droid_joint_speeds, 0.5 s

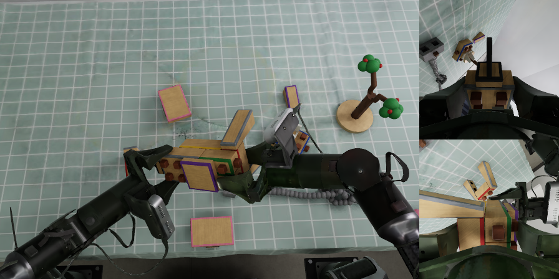R joints 18 64 -44 64 56 -54, 197 -61 237, 21 84 -51, -75 47 47, 74. L joints -42 60 -21 24 -20 31, 224 57 189, 63 -72 -29, 61 23 76, 63. Camera 3 -12 856, 38 -1 -93, -3 -100 0

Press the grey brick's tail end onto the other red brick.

[0.01, 0.00, 0.00, 0.00, 0.01, 0.01, 0.00, 0.01, 0.00, 0.00, 0.00, -0.01, -0.01, 0.78]
